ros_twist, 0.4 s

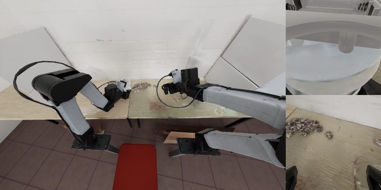R 338 -166 150, 73 33 -60, 41 -91 0, 98. L 377 153 60, 87 -32 -37, -35 -94 -1, 66. Camera -87 -13 569, 63 4 -78, 4 -100 -2

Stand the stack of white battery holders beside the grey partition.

right_twist: {linear: {x: 0.000, y: 0.000, z: 0.000}, angular: {x: 0.00, y: 0.00, z: 0.00}}
right_gripper: {position: 0.098}
left_twist: {linear: {x: 0.015, y: 0.113, z: 0.002}, angular: {x: 0.01, y: -0.01, z: 0.29}}
left_gripper: {position: 0.050}
